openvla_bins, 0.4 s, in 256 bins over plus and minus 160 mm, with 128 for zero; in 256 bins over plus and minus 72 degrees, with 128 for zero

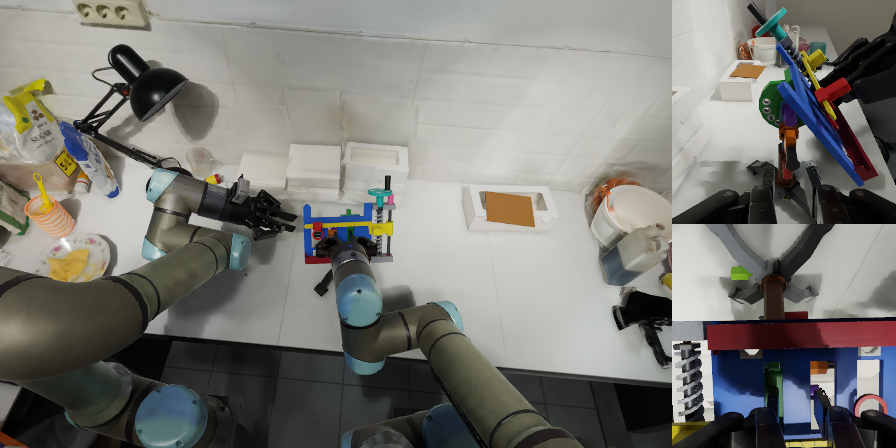R 17 31 944, -8 -33 94, -100 2 -8, 31. L -114 -2 978, 86 26 44, 4 83 -55, 27. Camera 1053, 2 -56 -83

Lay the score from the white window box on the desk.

131 124 86 128 128 128 89 128 128 128 128 128 128 79
